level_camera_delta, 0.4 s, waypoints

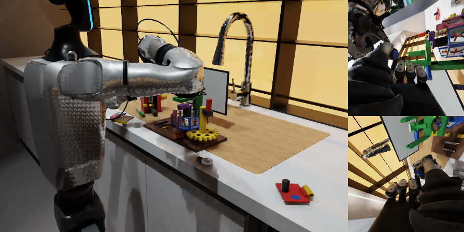R -40 154 896, 45 73 52, 47 30 -83, 35, tips -8 -71 143, -6 -121 144, 3 -82 91, 19 -84 92, 32 -91 85. L -41 184 898, 31 -35 -88, 88 -25 40, 20, tips -2 86 137, -1 120 139, 6 89 85, 19 95 84, 32 100 78. Camera 378, 0 33 94, 100 0 0

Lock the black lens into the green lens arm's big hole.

R498501501500499500465t502495499i501503499 L500500500500500500480t500500500i500500500m500500500r500500500
